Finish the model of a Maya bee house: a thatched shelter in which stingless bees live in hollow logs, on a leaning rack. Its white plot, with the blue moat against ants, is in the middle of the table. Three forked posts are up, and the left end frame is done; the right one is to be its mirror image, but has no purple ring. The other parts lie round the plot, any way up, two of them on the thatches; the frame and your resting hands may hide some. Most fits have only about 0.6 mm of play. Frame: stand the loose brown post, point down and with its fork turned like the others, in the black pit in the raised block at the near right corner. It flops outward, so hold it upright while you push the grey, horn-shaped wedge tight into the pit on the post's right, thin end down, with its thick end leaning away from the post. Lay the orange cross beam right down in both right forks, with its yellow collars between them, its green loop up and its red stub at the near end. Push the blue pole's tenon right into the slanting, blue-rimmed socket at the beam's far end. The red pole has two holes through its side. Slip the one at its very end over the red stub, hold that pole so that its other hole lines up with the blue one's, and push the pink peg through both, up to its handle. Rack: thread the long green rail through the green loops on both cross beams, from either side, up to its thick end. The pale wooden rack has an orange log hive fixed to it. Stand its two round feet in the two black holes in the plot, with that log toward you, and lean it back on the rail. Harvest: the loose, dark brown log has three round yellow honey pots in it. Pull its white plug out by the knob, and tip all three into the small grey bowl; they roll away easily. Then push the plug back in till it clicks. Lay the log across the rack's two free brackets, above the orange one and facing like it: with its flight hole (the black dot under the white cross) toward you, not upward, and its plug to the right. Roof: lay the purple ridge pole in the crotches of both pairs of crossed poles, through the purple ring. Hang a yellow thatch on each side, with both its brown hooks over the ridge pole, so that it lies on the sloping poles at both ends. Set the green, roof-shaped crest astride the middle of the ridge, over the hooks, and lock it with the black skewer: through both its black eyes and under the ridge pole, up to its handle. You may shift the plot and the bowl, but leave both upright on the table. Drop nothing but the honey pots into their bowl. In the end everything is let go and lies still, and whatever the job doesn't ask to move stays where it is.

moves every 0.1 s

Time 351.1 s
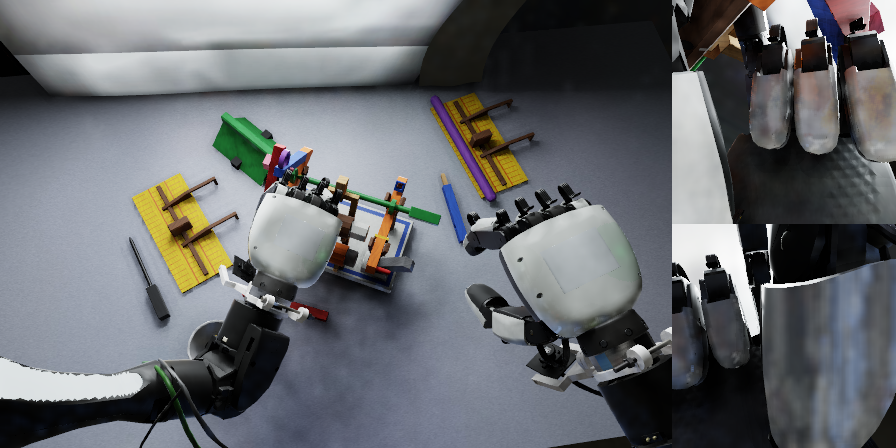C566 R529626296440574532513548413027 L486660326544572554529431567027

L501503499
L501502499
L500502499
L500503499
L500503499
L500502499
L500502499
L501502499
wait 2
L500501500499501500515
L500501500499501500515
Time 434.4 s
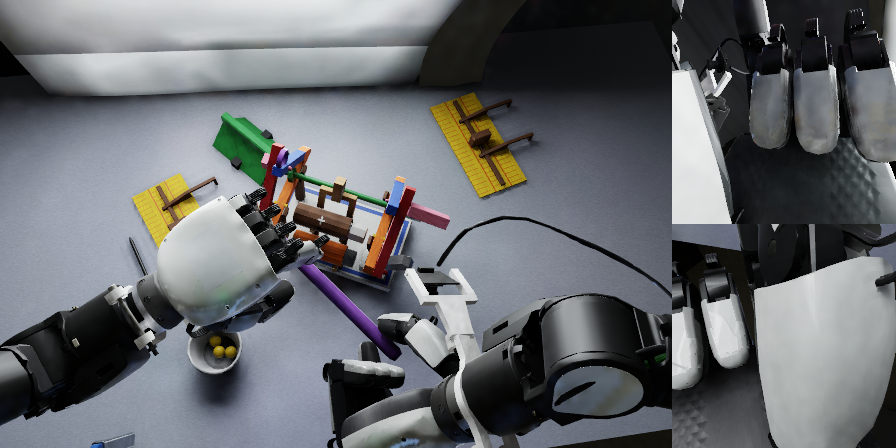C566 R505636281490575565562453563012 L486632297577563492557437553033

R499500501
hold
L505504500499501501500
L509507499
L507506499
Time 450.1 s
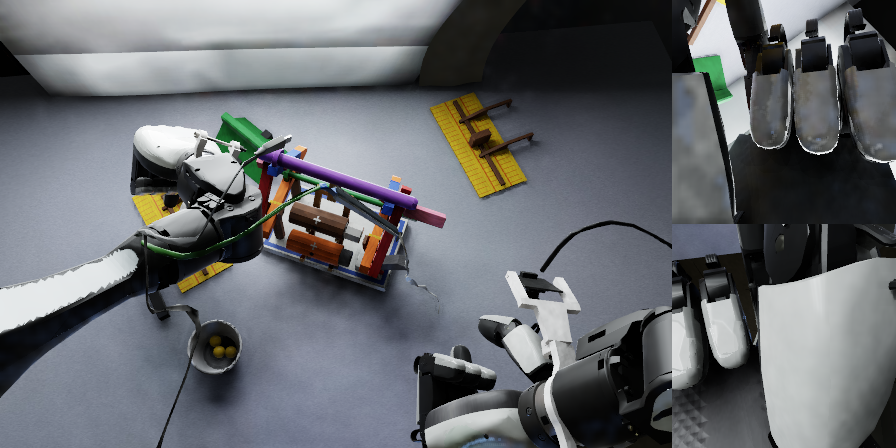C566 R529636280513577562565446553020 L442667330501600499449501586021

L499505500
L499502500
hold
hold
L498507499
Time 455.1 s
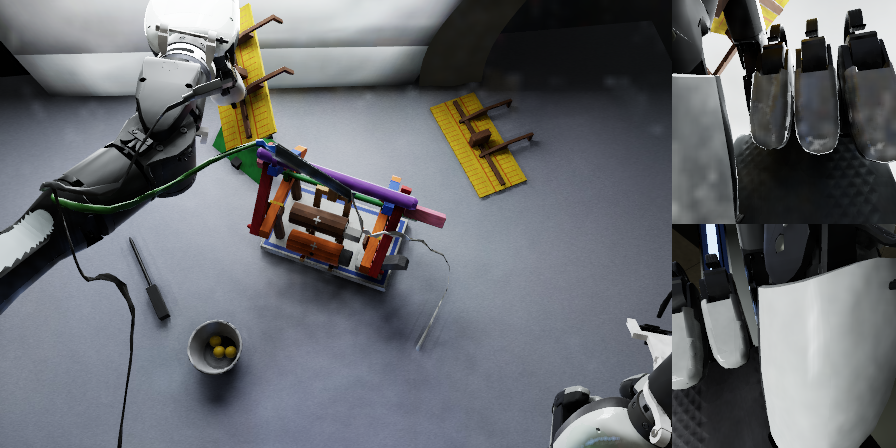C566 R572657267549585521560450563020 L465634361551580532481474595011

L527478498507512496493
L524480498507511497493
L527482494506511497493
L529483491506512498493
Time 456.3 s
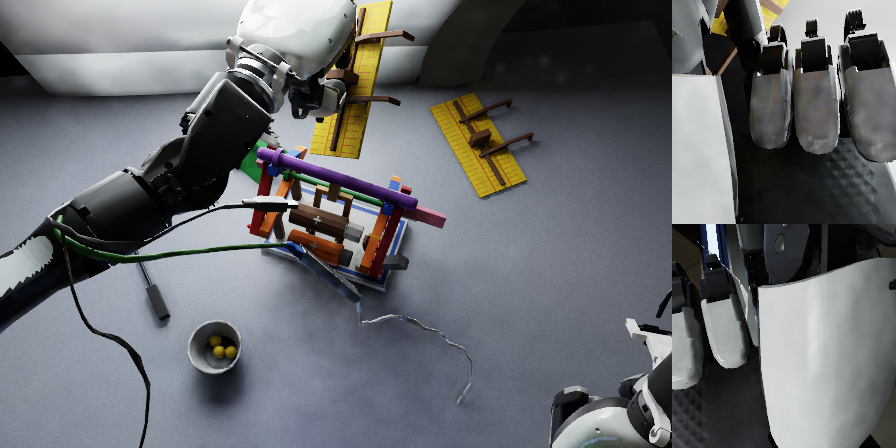C566 R572657266549585521560450563020 L498619347571569515524457587011

L528497475503514502493
L526499474503513503493
L517499483502508501493
L516501482502508502493
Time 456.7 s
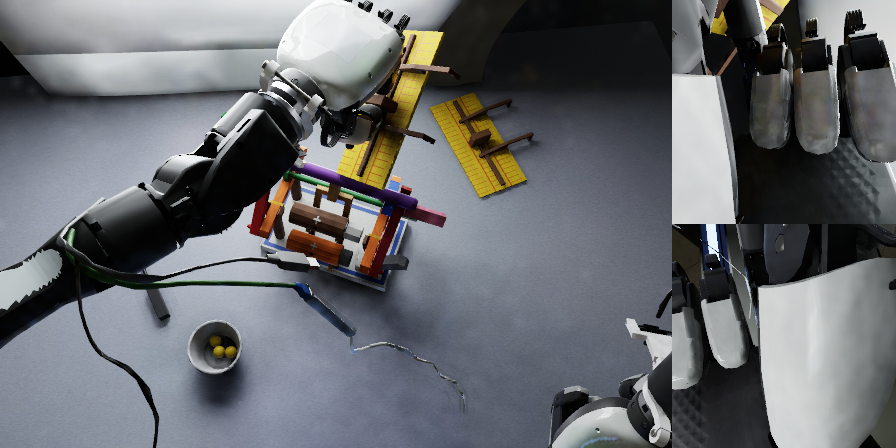C566 R572657266549585521560450563020 L507618339571570507537455581011

L519504477501510503493
L524505471501513503493
L519504478500510502493
L516506478501510504493
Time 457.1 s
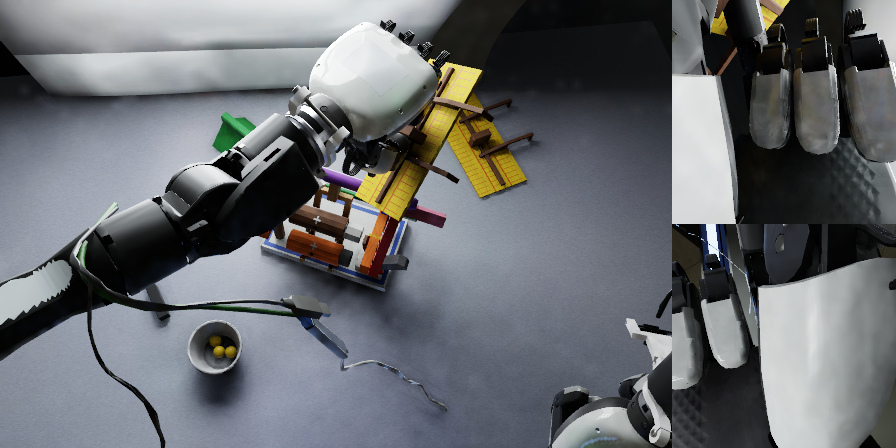C566 R572657266549585521560450563020 L515620330569572497549456575011

L518507474500511504493
L520508470501512506493
L520511467501513506493
L519513465500513506493
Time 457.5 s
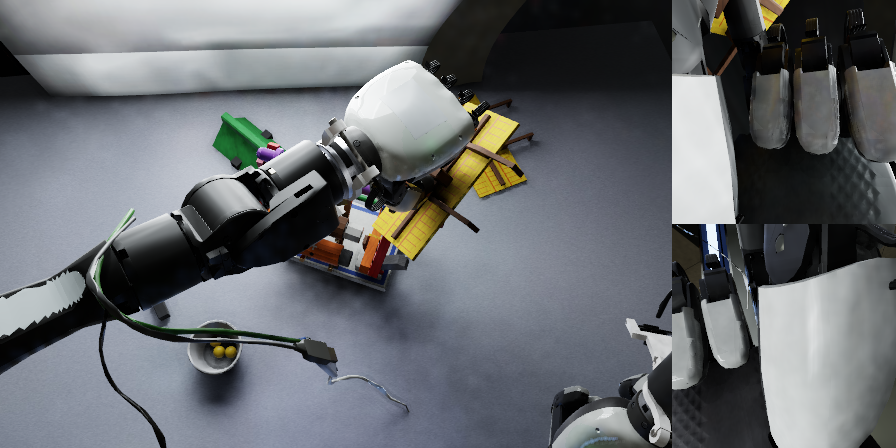C566 R572657266549585521560450563020 L521623319563576487563460566011

L516513469502513508493
L514516469500512508493
L512518470501512510493
L511517472500511509493
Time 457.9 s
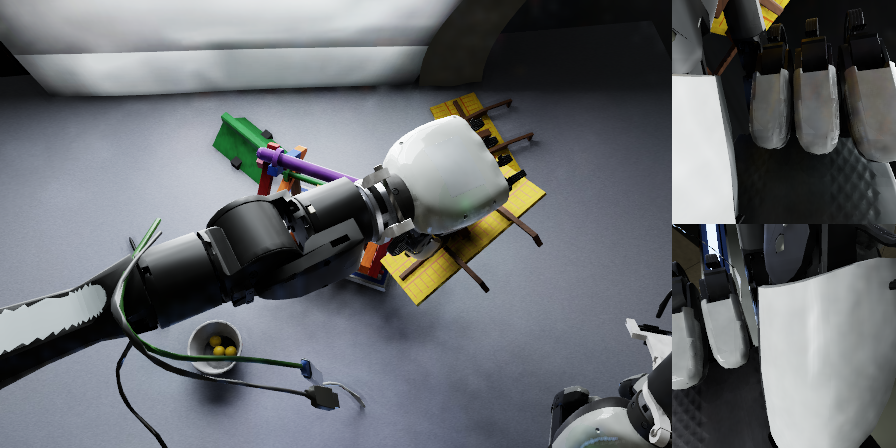C566 R572657266549585521560450563020 L526629307551583478576468556011

L509520472500510510493
L507523472500510511493
L506520475499509510493
L505523476499508512493
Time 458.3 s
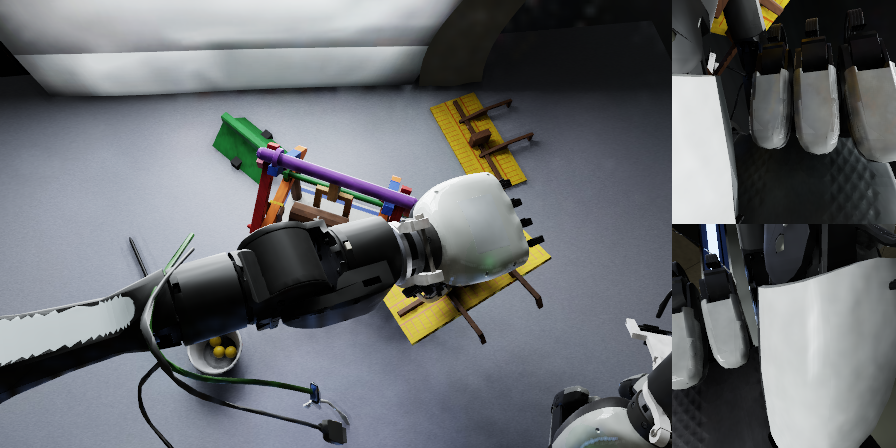C566 R572657266549585521560450563020 L528638298535589472586480547011

L504527476499507514493
L503521483502506511493
L502524489505505514493
L500530489504502517493
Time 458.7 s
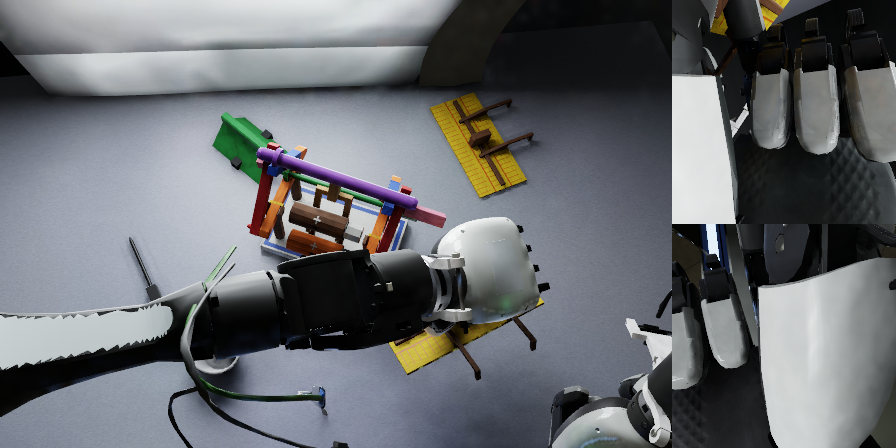C566 R572657266549585521560450563020 L528647291518594470591496542011

L501532494507500519493
L503531497508498519493
L507527503510494517493
L510524506510491514493
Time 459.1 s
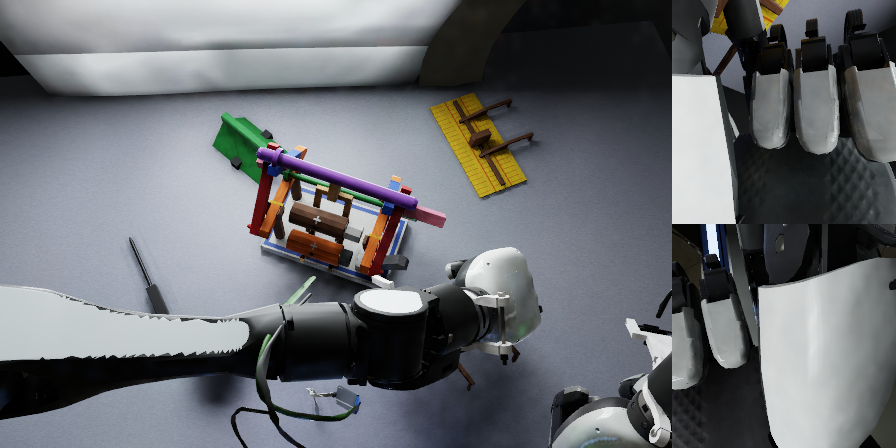C566 R572657266549585521560450563020 L528659291497597478585514550011

L514520511512489510493
L517518513512487506493
L518515518512486502493
L516512519510487500493
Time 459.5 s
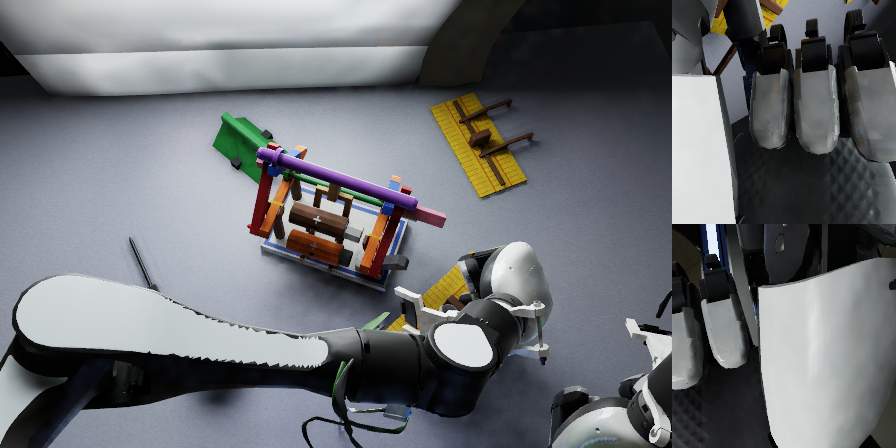C566 R572657266549585521560450563020 L533666297494599490573511567011

L511508514507492500493
L507507512505494499493
L506508512504495497493
L504507512504495498493
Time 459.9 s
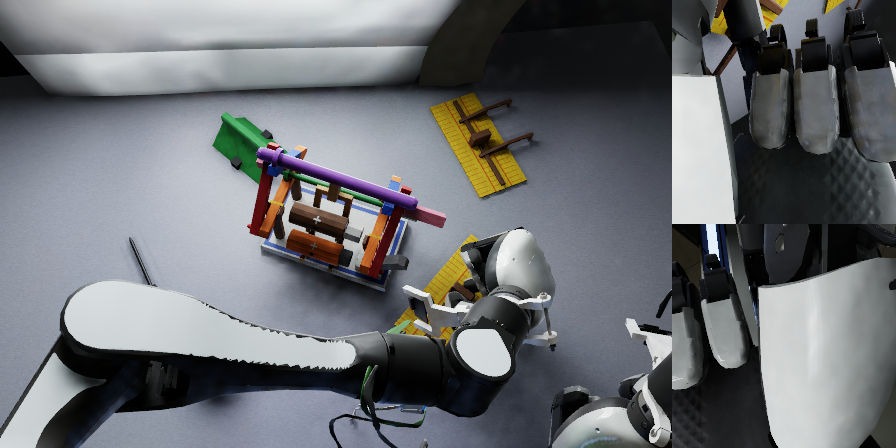C566 R572657266549585521560450563020 L536669302497600496567505574011

L502506510504496499493
L502504506502498499493
L502505503
L502506501
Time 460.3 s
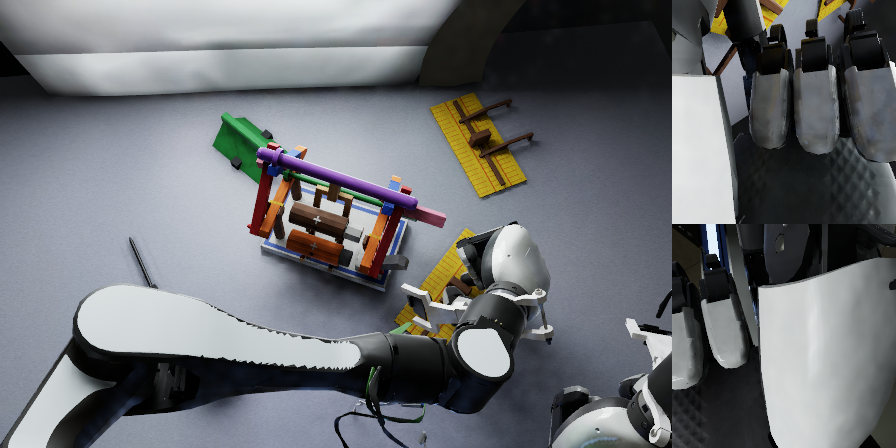C566 R572657266549585521560450563020 L536671305497600498565503576011

L502507501
L502507500
L502507500
L501504500
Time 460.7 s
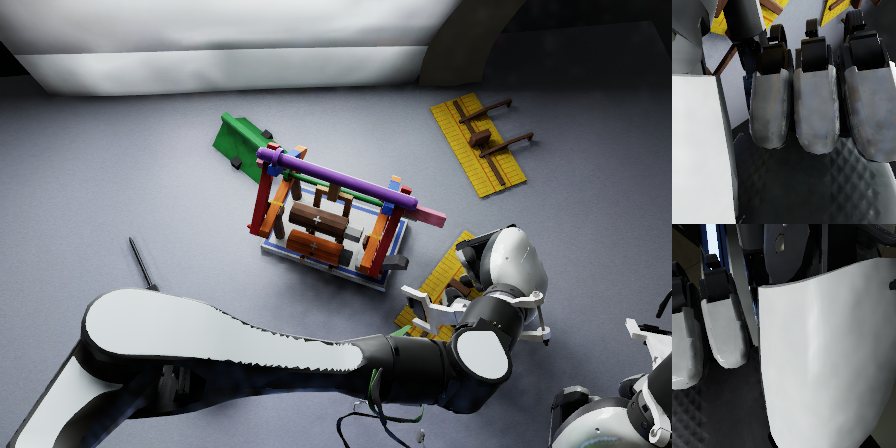C566 R572657266549585521560450563020 L536674305497600498565503576011

hold
hold
L502499501
hold
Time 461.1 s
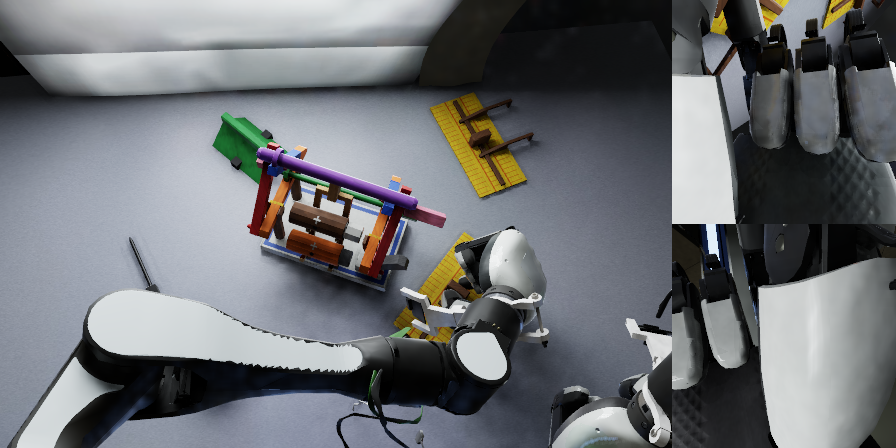C566 R572657266549585521560450563020 L536675304497600498565503576011

hold
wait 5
L500502500501500499493
L501504500502500498493
L501506500502500498493
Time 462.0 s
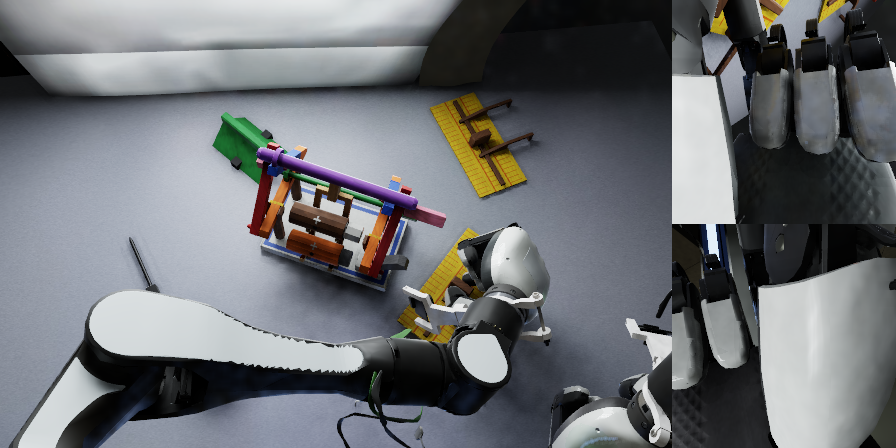C566 R572657266549585521560450563020 L537674305500600500564500576011

L501507500501501498493
L500506500501501498493
L500506500
L499504501
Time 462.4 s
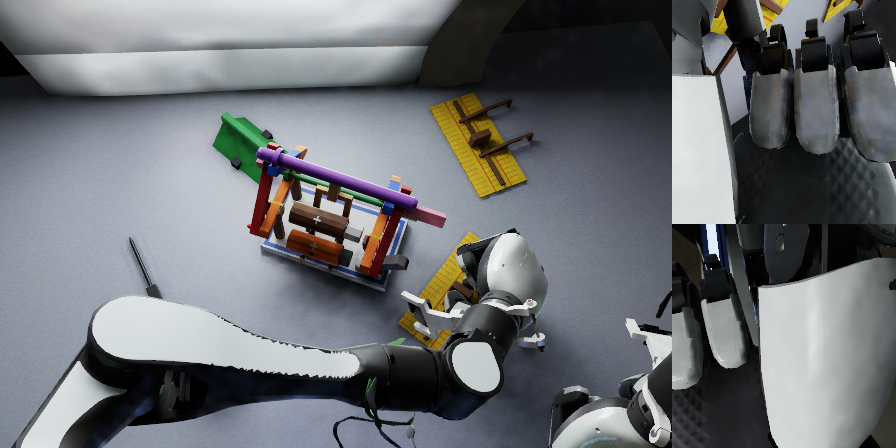C566 R572657266549585521560450563020 L537677305502600501565498576011

L499502501
L499502500500500499520
L499502499500500499520
L499501499500500500512
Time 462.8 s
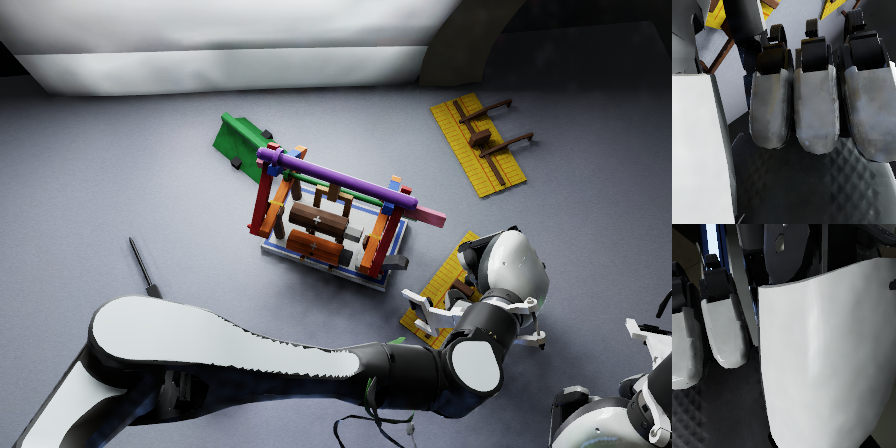C566 R572657266549585521560450563020 L538676306503600502565496576016

L498502499500500501509
L499502499500500500506
L500501499499500500505
L500501499499500500505
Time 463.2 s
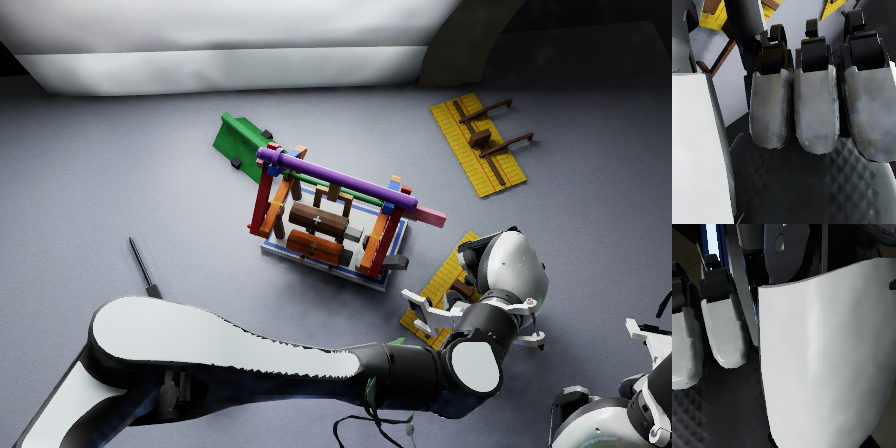C566 R572657266549585521560450563020 L538676306503600502565496576019

L499501499500499500505
L499489500500499500505
L499477501
L500471501
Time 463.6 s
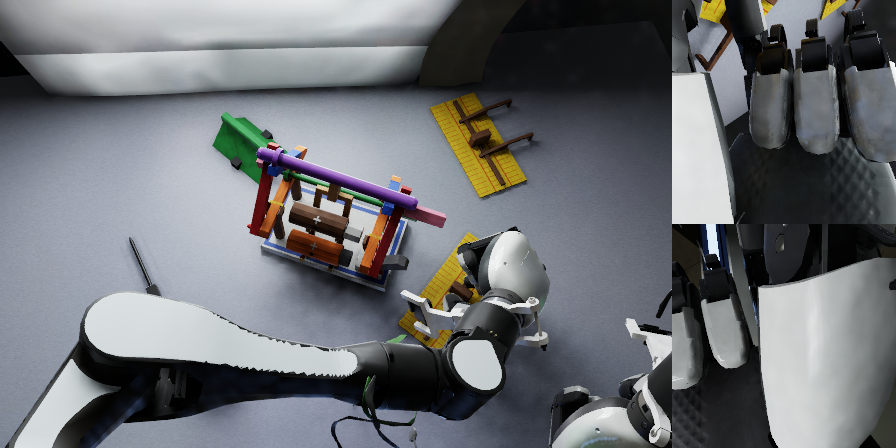C566 R572657266549585521560450563020 L537672305502600501565498576020

L501468504
L500482502
L499493501
hold
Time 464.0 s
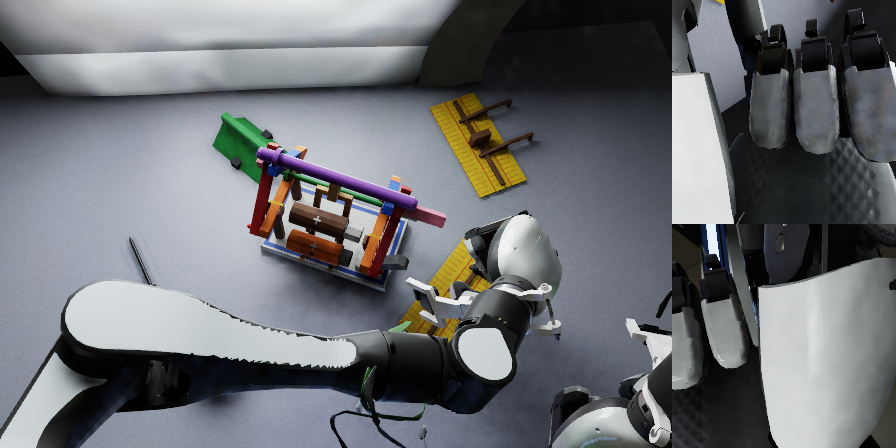C566 R572657266549585521560450563020 L538666306503600502565496576020

hold
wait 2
L491492494499501504500
L482484487497503507500
R495501506501499505505 L476482482495503508500
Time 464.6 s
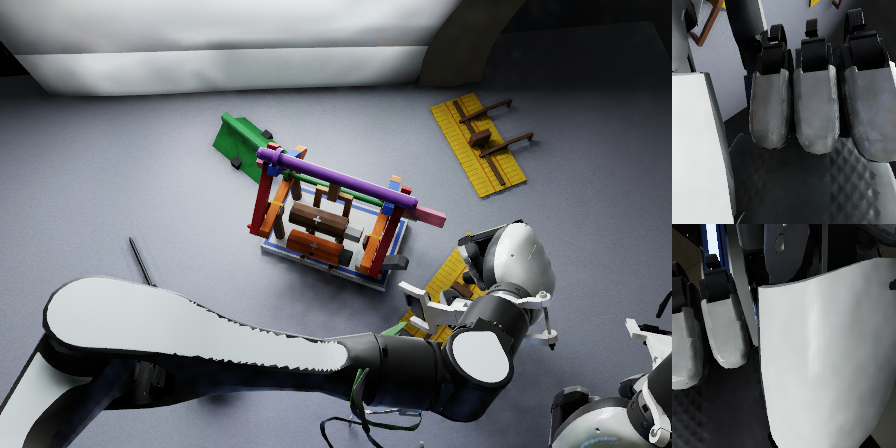C566 R571657267547586522560451563021 L533663302496600499567504574020

R489502513501498509505 L472482483495502509500
R490503515501499508500 L471486483495501509500
R489504518501497509500 L468490486496500508500
R486505519501496512500 L465492489496500507500
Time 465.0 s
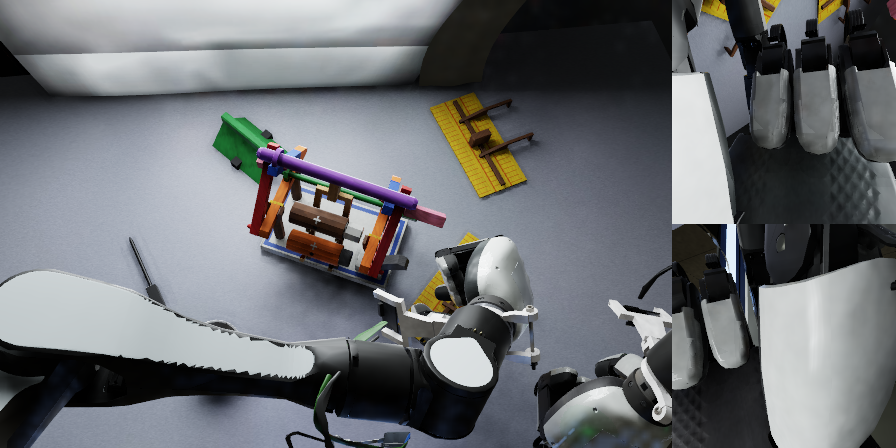C566 R565658273533591525564459565021 L522658295483598494569516571020

R486505519501497512500 L464493492497499507500
R488506519501497511500 L462496497498496505500
R487506519501497511500 L462498501499495503500
R487506519500497511500 L460499503500495502500
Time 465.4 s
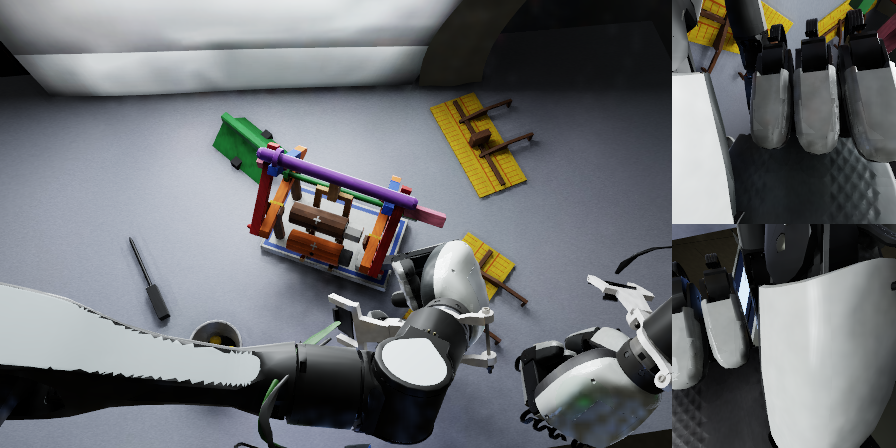C566 R559659280515595528567469568021 L509656293478597491565522573020

R486507520500497511500 L459497504501494502500
R486507521501496512500 L459496505502493501500
R486507519501496511500 L462495505503494500500
R487507519500497511500 L461494505503494501500
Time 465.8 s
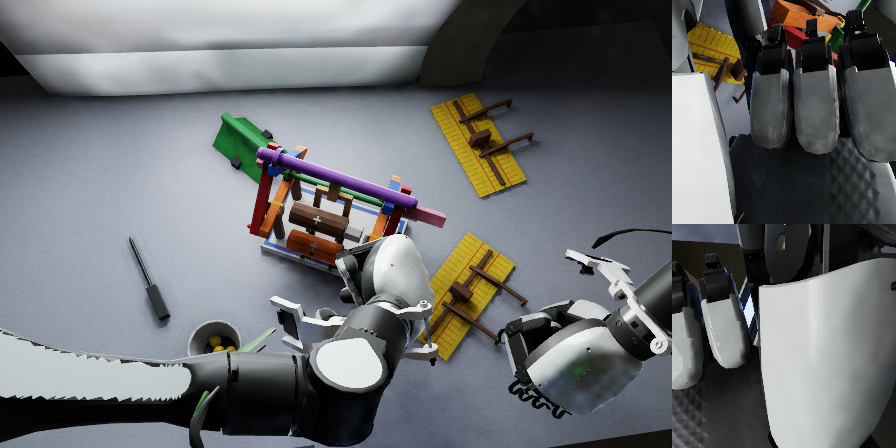C566 R552660288496595531567480571021 L494655294477597491559521578020

R485507520500496512500 L460493504502494501500
R486508519500497511500 L462493504502494501500
R485508519501497511500 L461499504501494501500
R484508520501496512500 L461505505500494500500
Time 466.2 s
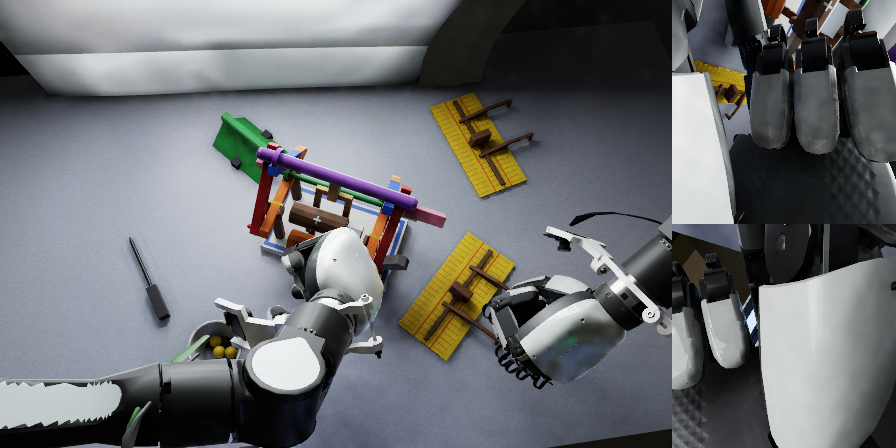C566 R546662296478592532566490574021 L480654295477597490553521582020

R485508518500496511500 L465506505500495500500
R488510515500497509500 L471509506500498499500
R489510511500497507500 L479511505
R491509508499498505500 L483511504499501499500
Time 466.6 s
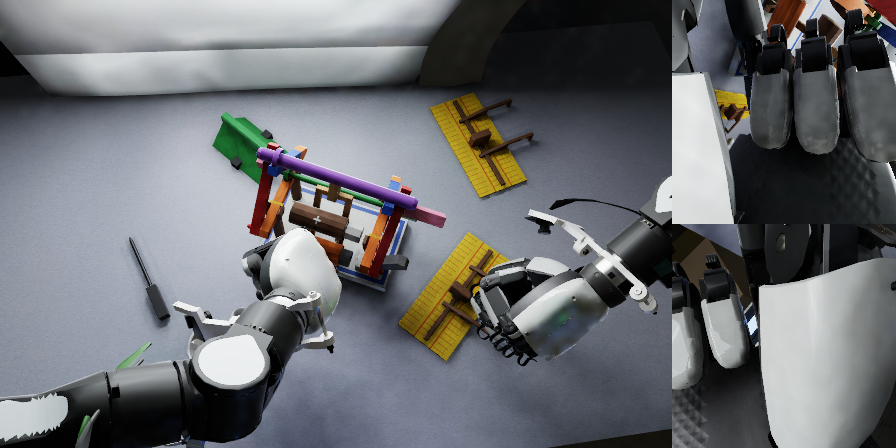C566 R542664302465588532564497577021 L471658295479597489551521583020

R492507506499498504500 L486509504499501499500
R494505505500498504500 L489507504
R496504502 L492505503
R498506501 L496502502
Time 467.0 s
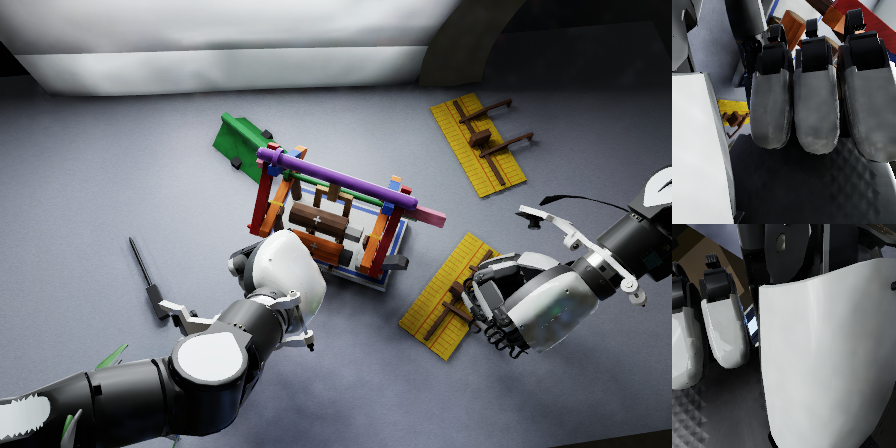C566 R540666304461586532563500578021 L467660296479597488552521583020

R498507501
R497508501
R497508501
R497508501
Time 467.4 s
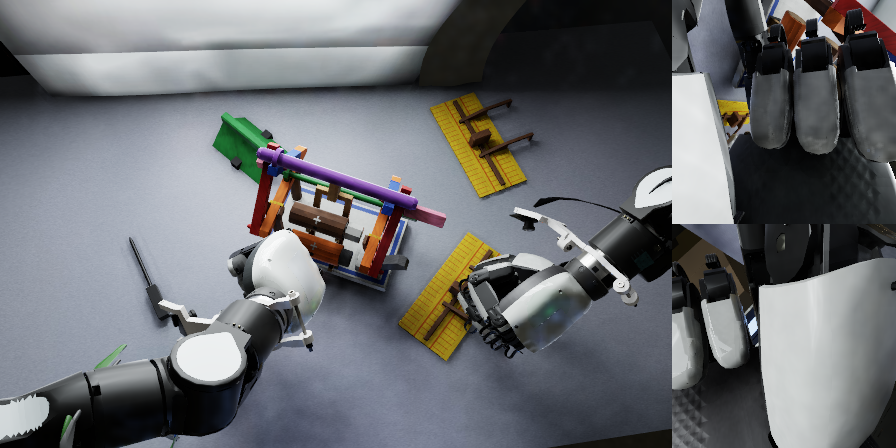C566 R539668304461586531563500578021 L467660296479597488552521583020

R498505501
R499502500
hold
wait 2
R499507501
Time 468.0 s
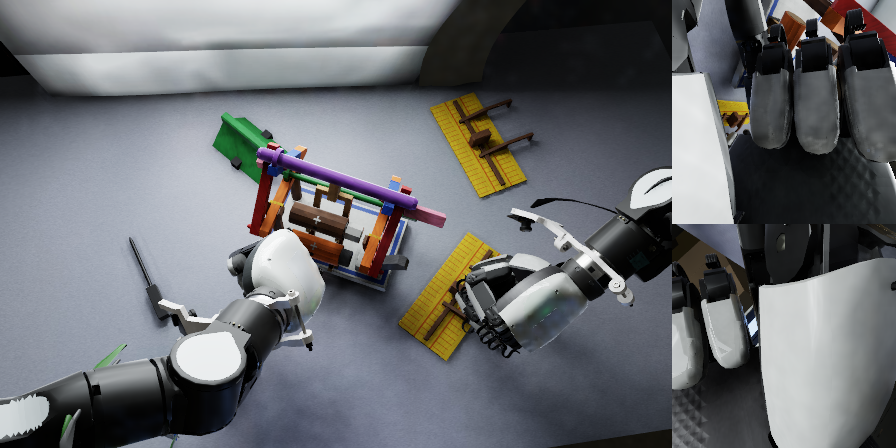C566 R538669305461586531563500578021 L467660296479597488552521583020

R497513501
R497517501
R496518501
R496515501
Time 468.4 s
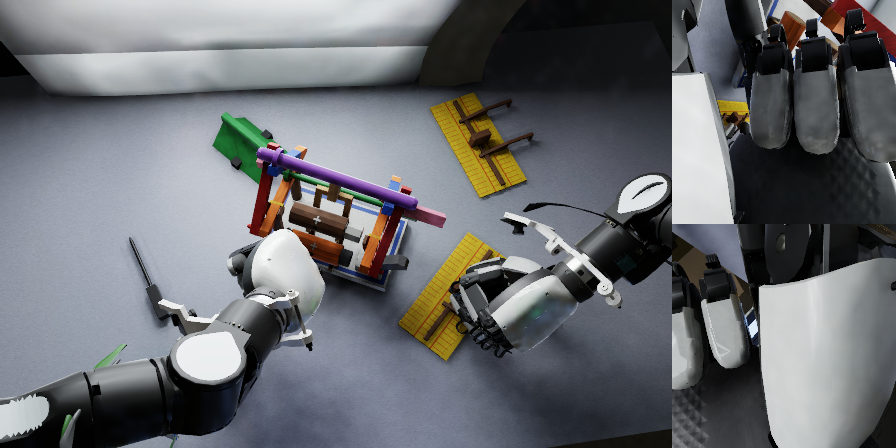C566 R538675306461586532563500578021 L467660296479597488552521583020

R497513500
R498509499
R500508499
R500506499500500500476
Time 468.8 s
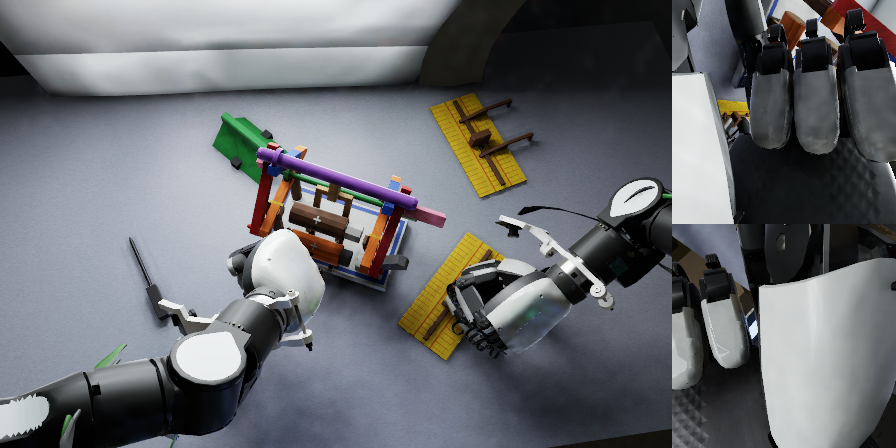C566 R537677306460586532563501578019 L467660296479597488552521583020

R501506498500500500476
R501505498499499499489
R501504498499499499494
R500495498499499499494
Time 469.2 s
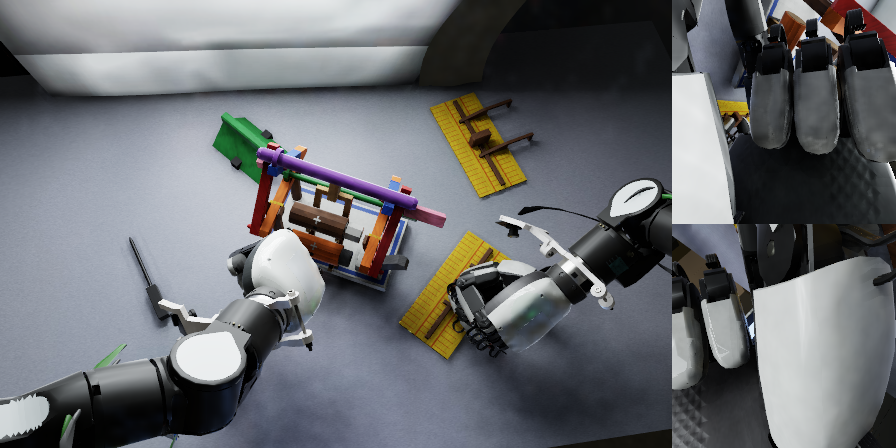C566 R537677306459586531562501578011 L467660296479597488552521583020

R499485499500500499494
R500477500
R501473500
R500479503
